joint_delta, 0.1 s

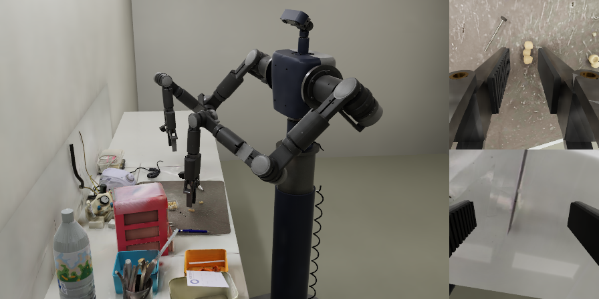R joints -58 63 89 -102 34 135 12, 450 -426 89, -5 1 -100, -3 -100 -1, 74. L joints -133 -98 152 -82 -33 104 -29, 504 81 46, 5 -4 -100, -63 -78 0, 26. Camera 942 1679 866, -32 -88 -34, -94 34 0

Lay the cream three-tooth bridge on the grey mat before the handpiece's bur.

L505501502502504495506502
